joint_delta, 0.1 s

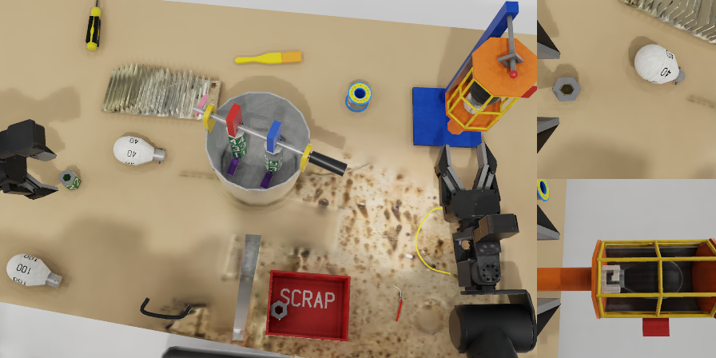R joints 1 -27 17 -74 -29 -32 2, 515 -300 120, 98 16 7, 16 -99 -1, 55. L joints -52 75 -77 -80 25 3 -54, 414 424 72, 11 -41 -91, -97 -25 -1, 55. Camera 159 1 1087, 27 3 -96, 10 -99 0

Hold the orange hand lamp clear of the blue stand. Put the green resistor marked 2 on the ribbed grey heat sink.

R451554493581537443465501 L501500499499500501500501
